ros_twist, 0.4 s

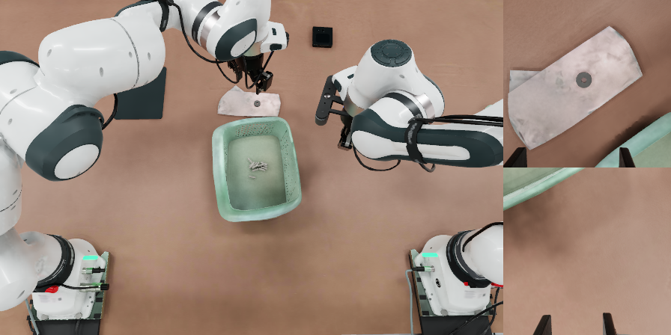R 308 -231 173, 0 0 -100, 94 -33 0, 42. L 487 24 162, -2 1 -100, -63 -77 0, 70. Camera -94 18 1035, 35 0 -94, -1 -100 -1

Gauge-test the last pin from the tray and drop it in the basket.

right_twist: {linear: {x: 0.000, y: 0.000, z: 0.000}, angular: {x: 0.00, y: 0.00, z: 0.00}}
right_gripper: {position: 0.042}
left_twist: {linear: {x: 0.000, y: -0.001, z: 0.000}, angular: {x: 0.00, y: 0.00, z: 0.00}}
left_gripper: {position: 0.070}
